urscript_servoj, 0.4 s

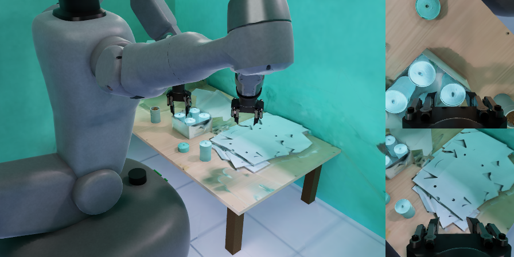R joints -83 -26 44 130 102 -37 1, 394 -187 193, 35 36 -87, 71 -70 0, 46. L joints 118 65 -61 -115 -26 25 41, 392 177 64, 13 13 -98, -71 70 0, 47. Camera -324 -901 755, 51 70 -50, 81 -59 -1
servoj([-1.4533, -0.4502, 0.7685, 2.2664, 1.7739, -0.6464, 0.0229]) # right
rq_move(133) # right
servoj([2.0609, 1.1376, -1.0564, -2.0113, -0.4550, 0.4295, 0.7161]) # left
rq_move(132) # left

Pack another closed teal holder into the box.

rq_move(135) # right
servoj([1.9967, 1.1238, -1.0696, -2.0365, -0.4720, 0.4068, 0.7661]) # left
rq_move(109) # left
